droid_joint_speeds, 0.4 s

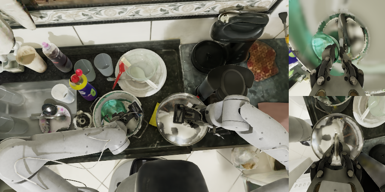R joints 40 -34 -11 -114 26 -26 71, 345 -105 218, 5 49 -87, 100 -9 0, 13. L joints 123 54 -127 -136 -16 32 -41, 343 171 63, 41 3 -91, -73 -60 -34, 9. Camera 221 54 1073, 23 1 -97, 5 -100 0

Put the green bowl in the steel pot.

[0.00, 0.00, 0.00, 0.00, 0.00, 0.00, 0.00, 1.00, 0.00, 0.00, 0.00, 0.01, 0.00, -0.01, 0.00, 1.00]
